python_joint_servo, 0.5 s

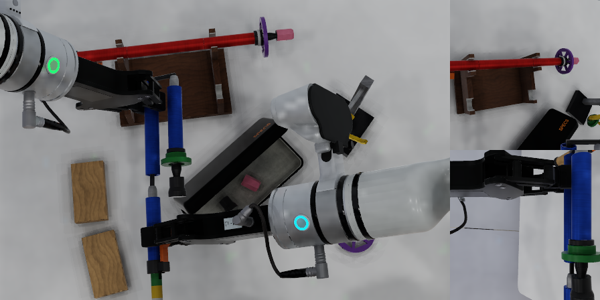R joints 18 109 -109 -105 -105 -64 215, 261 72 209, 9 86 -50, -1 -50 -86, 15. L joints -59 -90 99 61 98 88 156, 399 62 221, 1 -51 -86, -14 -85 50, 15. Camera 152 22 924, 25 -4 -97, -16 -99 0
right.servo_j([0.317, 1.900, -1.911, -1.824, -1.838, -1.117, 3.752])
right.gripper.move(0.015)
left.servo_j([-1.037, -1.572, 1.735, 1.071, 1.713, 1.541, 2.721])
left.gripper.move(0.015)

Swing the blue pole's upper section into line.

right.servo_j([0.322, 1.899, -1.906, -1.819, -1.841, -1.113, 3.753])
right.gripper.move(0.000)
left.servo_j([-1.037, -1.573, 1.735, 1.071, 1.713, 1.541, 2.721])
left.gripper.move(0.000)
